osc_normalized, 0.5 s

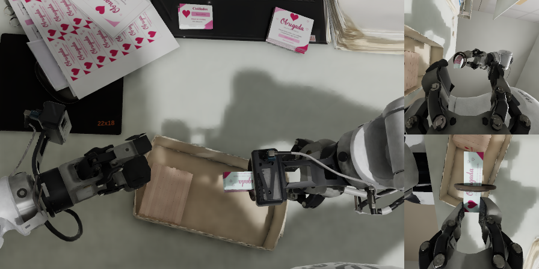R 248 -56 168, -3 40 -92, 100 4 -1, 25. L 285 146 193, 38 -92 -3, 17 4 98, 69. Camera 153 188 854, 23 -18 -96, -5 -98 18

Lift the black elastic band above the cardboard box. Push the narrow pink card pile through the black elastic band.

[-0.136, -0.012, -0.269, -0.113, 0.003, -0.347, 0.77, 0.020, 0.106, 0.021, 0.000, 0.000, 0.000, -0.16]
